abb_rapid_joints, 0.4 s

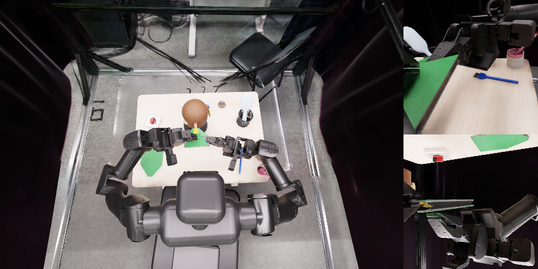R joints -2 -43 16 -108 41 -50 8, 373 -58 200, 28 96 -1, 1 0 100, 2. L joints -25 39 -27 -119 -23 -35 -65, 378 13 233, 17 -81 -56, -2 56 -83, 0. Camera 25 1 1270, 33 -2 -94, -4 -100 1
T_ROB_R: MoveAbsJ [-2.1,-42.7,16.3,-107.6,41.0,-49.9,8.1], vmax, fine, tool0;
T_ROB_R: g_MoveTo 1.9;
T_ROB_L: MoveAbsJ [-24.6,39.4,-26.8,-119.3,-23.2,-35.4,-64.6], vmax, fine, tool0;
T_ROB_L: g_MoveTo 0.0;

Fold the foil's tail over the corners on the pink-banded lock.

T_ROB_R: MoveAbsJ [-2.1,-42.7,16.3,-107.6,40.9,-49.9,8.1], vmax, fine, tool0;
T_ROB_R: g_MoveTo 0.0;
T_ROB_L: MoveAbsJ [-24.9,38.8,-26.4,-119.4,-22.5,-35.0,-66.0], vmax, fine, tool0;
